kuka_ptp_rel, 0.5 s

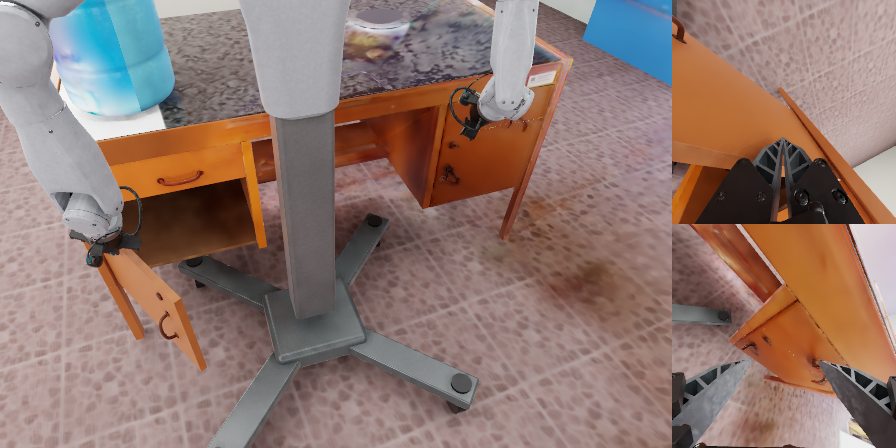R joints -60 -19 -49 -80 45 -30 -61, 125 -512 -81, 71 -22 -67, 40 -66 64, 82. L joints 117 -32 -27 -65 129 20 -22, 21 460 -200, 41 14 -90, 28 92 27, 0. Camera -839 177 596, 69 -21 -69, -29 -96 0

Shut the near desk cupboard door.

R: GRIP(82.6)
L: PTP_REL {A1 -2.00, A2 -10.00, A3 0.48, A4 4.51, A5 11.17, A6 8.17, A7 -13.29}
